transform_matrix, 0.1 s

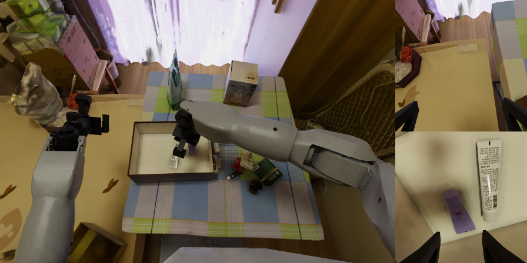R 504 86 124, -2 1 -100, 31 95 0, 43. L 563 444 215, 78 8 -62, -1 -99 -15, 89. Base. Head 0 62. Camera 159 61 860, 47 -2 -88, 1 -100 2
right matrix: -0.951 0.309 -0.019 0.504 0.309 0.951 0.010 0.086 0.021 0.004 -1.000 0.124; gripper: 0.043
left matrix: 0.622 -0.014 0.783 0.563 -0.122 -0.989 0.080 0.444 0.773 -0.146 -0.617 0.215; gripper: 0.089
base: 0.000 0.000 0.000
head: 0.000 1.083

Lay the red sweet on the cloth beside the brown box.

right matrix: -0.944 0.329 -0.026 0.492 0.328 0.944 0.023 0.065 0.032 0.013 -0.999 0.149; gripper: 0.062
left gripper: 0.088
base: 0.000 0.000 -0.001
